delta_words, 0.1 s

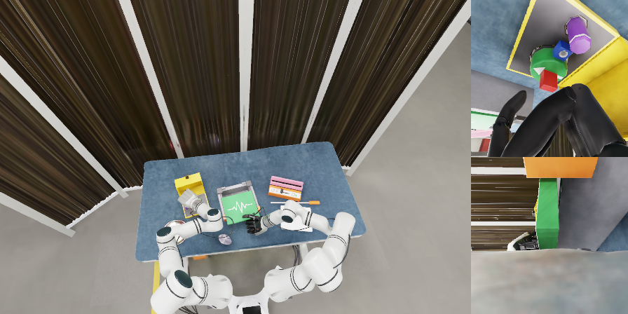R 3 1222 438, -80 0 60, 0 100 0, 8, tips -15 100 102, -34 109 130, -30 86 77, -42 85 60, -61 80 54. L -243 1219 538, 34 86 38, -75 0 66, 62, tips 14 85 124, 34 136 144, 31 83 84, 45 84 68, 61 80 58. Camera 1296, -2 83 55, 100 3 0

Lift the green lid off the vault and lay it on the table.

R up 14 away 2 tipaway 0 close 8i500500500 L right 0 tipaway 0 open 6t500500500i500499500
